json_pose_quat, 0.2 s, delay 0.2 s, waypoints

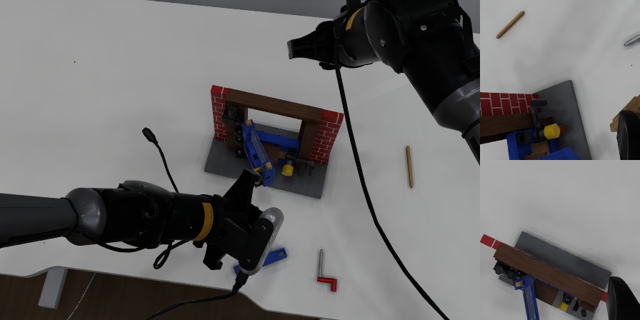R 411 -81 332, 46 20 -87, 32 -95 -5, 15. L 222 -24 156, 26 -63 -73, -79 29 -54, 8. Camera 5 -17 886, 39 5 -92, 13 -99 0
{"right": {"position": [0.411, -0.081, 0.332], "rotation": [0.068, -0.954, -0.150, -0.250], "gripper": 0.015}, "left": {"position": [0.222, -0.024, 0.156], "rotation": [0.048, 0.472, -0.803, 0.362], "gripper": 0.008}}

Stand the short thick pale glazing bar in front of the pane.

{"right": {"position": [0.411, -0.080, 0.331], "rotation": [0.066, -0.955, -0.150, -0.249], "gripper": 0.014}, "left": {"position": [0.240, -0.002, 0.156], "rotation": [0.083, 0.582, -0.725, 0.358], "gripper": 0.000}}
